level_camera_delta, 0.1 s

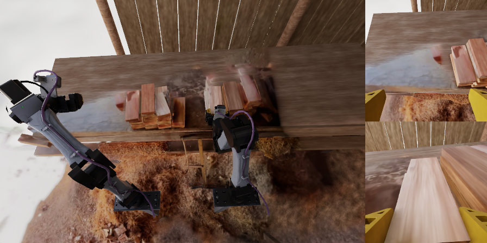R 177 890 581, 6 17 98, 100 0 -6, 70. L -468 598 451, -3 65 76, 100 0 4, 93. Camera 959, -1 87 50, 100 1 0

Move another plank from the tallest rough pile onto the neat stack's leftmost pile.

R499466499500500500485 L500500500500500500500
